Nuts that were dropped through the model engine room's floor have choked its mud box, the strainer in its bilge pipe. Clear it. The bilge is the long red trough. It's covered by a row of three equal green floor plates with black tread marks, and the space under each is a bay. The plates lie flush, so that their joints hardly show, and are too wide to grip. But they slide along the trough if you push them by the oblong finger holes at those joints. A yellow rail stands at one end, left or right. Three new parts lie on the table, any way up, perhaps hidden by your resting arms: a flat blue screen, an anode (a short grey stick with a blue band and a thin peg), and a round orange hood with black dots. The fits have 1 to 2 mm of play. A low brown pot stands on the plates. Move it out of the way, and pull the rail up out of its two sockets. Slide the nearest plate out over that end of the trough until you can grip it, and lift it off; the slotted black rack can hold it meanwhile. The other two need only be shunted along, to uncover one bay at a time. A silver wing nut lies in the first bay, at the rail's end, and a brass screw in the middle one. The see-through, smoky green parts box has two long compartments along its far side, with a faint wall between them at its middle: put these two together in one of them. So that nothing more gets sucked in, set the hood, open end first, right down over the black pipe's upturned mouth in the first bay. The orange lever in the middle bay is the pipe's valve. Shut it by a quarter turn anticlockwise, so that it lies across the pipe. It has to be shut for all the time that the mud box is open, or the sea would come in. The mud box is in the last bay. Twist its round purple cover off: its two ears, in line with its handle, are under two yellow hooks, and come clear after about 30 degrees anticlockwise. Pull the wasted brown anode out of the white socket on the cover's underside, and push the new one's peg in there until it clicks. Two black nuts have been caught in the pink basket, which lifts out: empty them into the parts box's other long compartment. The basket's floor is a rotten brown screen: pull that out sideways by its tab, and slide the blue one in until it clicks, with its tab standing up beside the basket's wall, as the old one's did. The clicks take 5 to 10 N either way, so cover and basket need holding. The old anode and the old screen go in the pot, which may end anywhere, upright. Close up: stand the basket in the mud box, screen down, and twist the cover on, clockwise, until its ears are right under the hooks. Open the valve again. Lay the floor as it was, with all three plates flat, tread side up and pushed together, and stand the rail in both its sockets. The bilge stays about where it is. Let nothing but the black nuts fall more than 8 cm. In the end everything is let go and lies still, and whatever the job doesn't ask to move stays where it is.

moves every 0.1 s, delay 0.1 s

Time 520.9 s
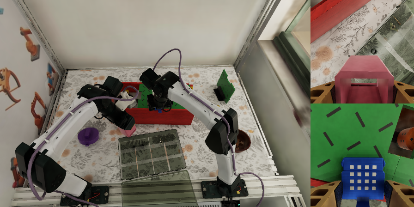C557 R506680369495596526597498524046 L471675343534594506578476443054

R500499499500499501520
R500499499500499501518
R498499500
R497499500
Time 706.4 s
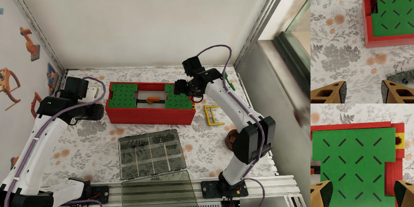C557 R538673385487589544599515498069 L438661350505588548600499492039

R500504504 L484501490502491502500
R500504504 L484501491501491502500
R500504504 L484501491501491502500
R500504504 L484501491501492503500
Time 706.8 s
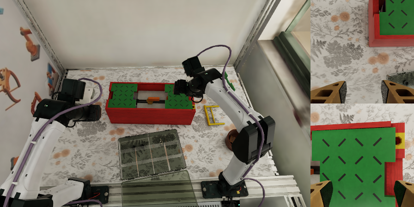C557 R538673385487589544599515498069 L436661349503588548600498498039

R500504504 L487501492502494503500
R500503504 L489501492502495503500
R501502503 L490501493502496503500
R501501502 L490500495502496503500
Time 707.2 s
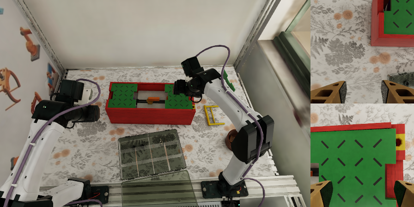C557 R537674386489589545599514497069 L435661348502588548600498501039

L490500495502496503500
L490500495502496503500
L491500495501496503500
L491500495501497503500
L491500495502497503500
L491500496502497503500
L491500496502497503500
L491500496502497503500
L491500496502497503500
L492500496502497503500
L493499496502497503500
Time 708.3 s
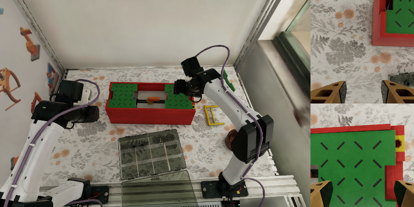C557 R538674386489588545599514497069 L434661347501588548600498502039

L494500497502498503500
L494500497501498503500
L495500497501498502500
L495500497501498502500
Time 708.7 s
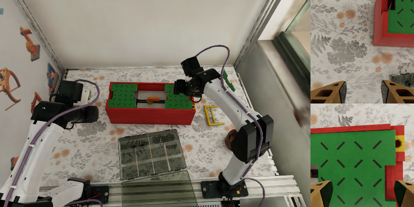C557 R538674386489588545599514497069 L433661347500588548600499503039

L495500497
L495500497
L495500497
L495500497
L496500497
L497500498
hold
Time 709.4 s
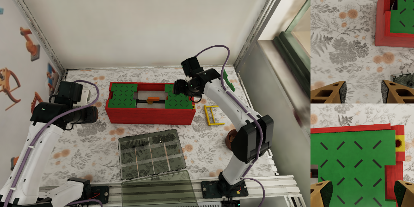C557 R538674386489588545599514497069 L433661347498587549600500504039

hold
hold
R500503500
R500505500
R499510501
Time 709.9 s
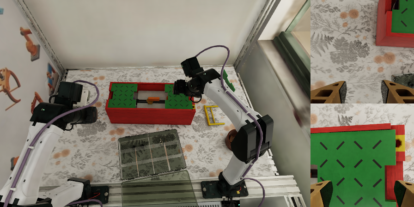C557 R538675386489589545599514497069 L432661346497587549600500505039

R499511502
R499510503
R499508503
R498506503
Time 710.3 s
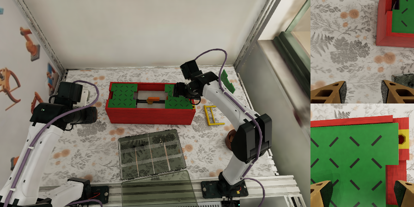C557 R538679385489589544599513497069 L432661346497587549600500505039

R499506503
R499504503
R499503503
R499503502
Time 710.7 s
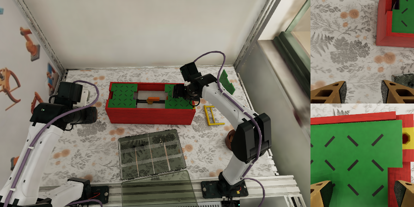C557 R538681386489589544599514497069 L432661346497587549600500505039

R499503501
R500503499
R501503497
R501503497
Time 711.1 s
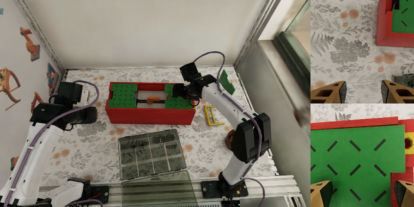C557 R537681387488588546599515497069 L432661346497587549600500505039

R501503496
R501503496
R501503496
R502503496
R502503496
R501503496
R501503496
R502503496
R502503496
R501503496
R501503496
R502503496
R502503496
R500503496
R498503496
R494503496
R490503497
R484503497
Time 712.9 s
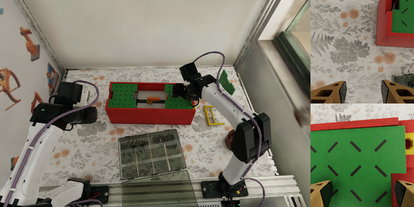C557 R537681387489588547599515497069 L432661346497587549600500505039

R481503498
R476503499
R473503498497498500500
R468503497497498500500
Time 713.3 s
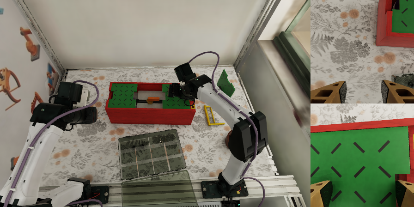C557 R531681388489587548599514497069 L432661346497587549600500505039

R466503496497499499500
R460504496496499499500
R457504496496500499500
R470504494495500499500
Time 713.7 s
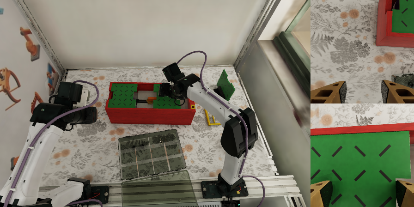C557 R517681389487586549599515499069 L432661346497587549600500505039

R473504493495501498500
R476504493495501498500
R474504494495501498500
R476504492495500498500
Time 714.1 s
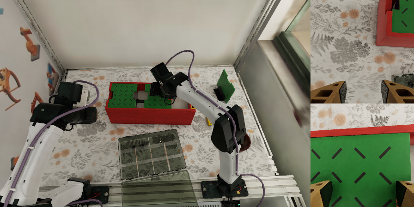C557 R508681390487586549599516498069 L432661346497587549600500505039

R481504492495500497500
R486504492495500497500
R489504492496500497500
R492504492496500497500
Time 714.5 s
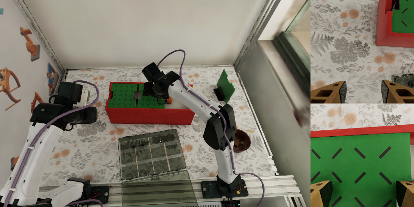C557 R502681390487586549599516497070 L432661346497587549600500505039

R493504492496499497500
R493504492496499497500
R492505492496499497500
R490505492496499498500
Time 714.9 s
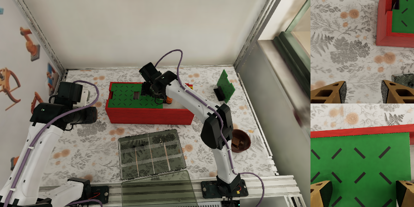C557 R500681390488587549599515496070 L432661346497587549600500505039

R490505492496498498500
R490505492497498499500
R490505492497497499500
R490505492497497499500
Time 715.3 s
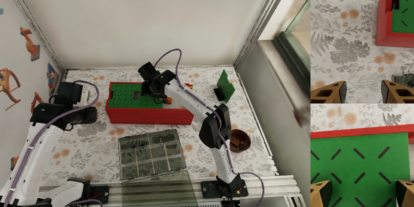C557 R500681390490587548599514495070 L432661346497587549600500505039

R490505492497497500500
R490505492497497500500
R490505492497497500500
R490505492497497500500
R490505492497497500500
R490505492497497500500
R490505492497497500500
R491505492497497500500
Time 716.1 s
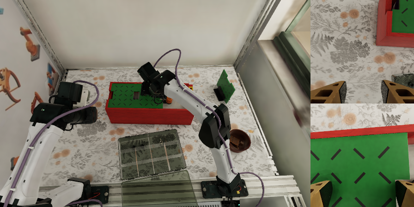C557 R500681390492587549599512495070 L432661346497587549600500505039

R491505493497497501500
R491505493497497501500
R491505493497497501500
R491505493497497501500
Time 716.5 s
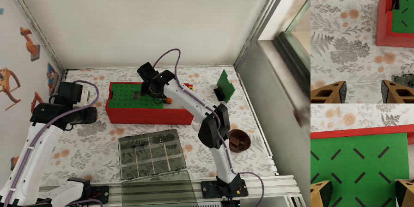C557 R500681390492587549599512495070 L432661346497587549600500505039

R491505493497497501500
R491505493497497501500
R491505493497497501500
R491505493497497501500
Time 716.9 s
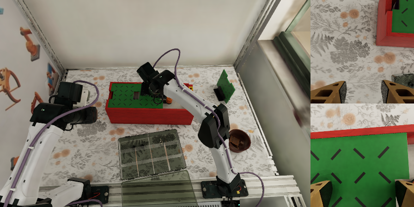C557 R500681390492587549599512495070 L432661346497587549600500505039

R491505493497497502500
R495503497497497502523
R499500500497497502523
R502500501497497501512
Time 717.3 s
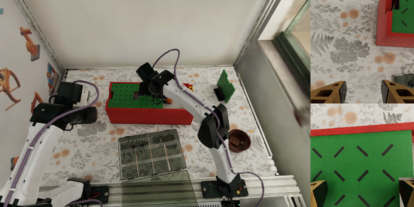C557 R498682389490588547599514496092 L432661346497587549600500505039

R508499503
R509498503
R509498503
R510495503
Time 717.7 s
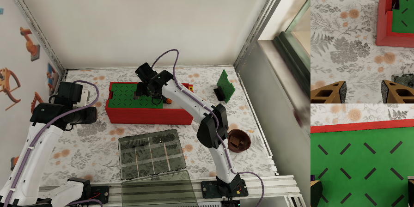C557 R497682389489588547599514497092 L432661346497587549600500505039

R510492503
R511482503
R512473503
R513464503
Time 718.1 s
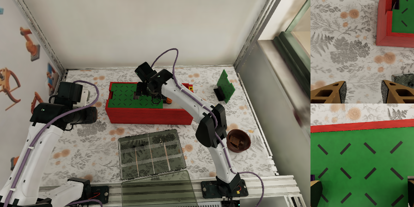C557 R497680389490589545599513497092 L432661346497587549600500505039

R515459502
R520462502
R525470501
R536482500499499497500
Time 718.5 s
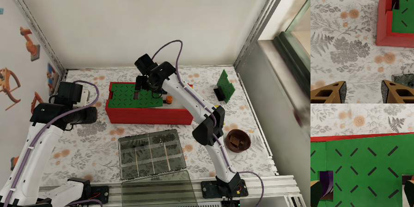C557 R497669389486587547599516498092 L432661346497587549600500505039

R548491501498499496500
R557492500499498497500
R559478502503497501500
R543464505508497504500
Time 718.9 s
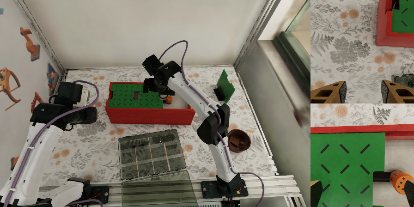C557 R509677388494592538600508497092 L432661346497587549600500505039

R539461507511497505500
R541468507510496504500
R547477504508495503500
R553476507509496503500
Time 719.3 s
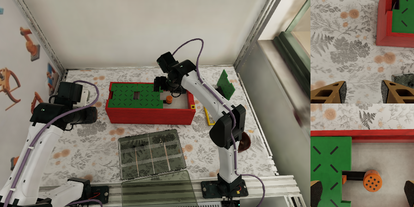C557 R520674389491592539600510499092 L432661346497587549600500505039

R554474507510496503500
R551473505511495503500
R550474504511494502500
R550476504511494501500
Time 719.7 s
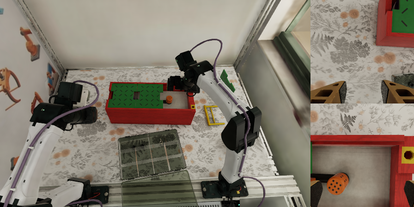C557 R536674390490591540599510500092 L432661346497587549600500505039

R550477504511494501500
R550477503511494501460
R550477503512494501460
R549477502512493500477
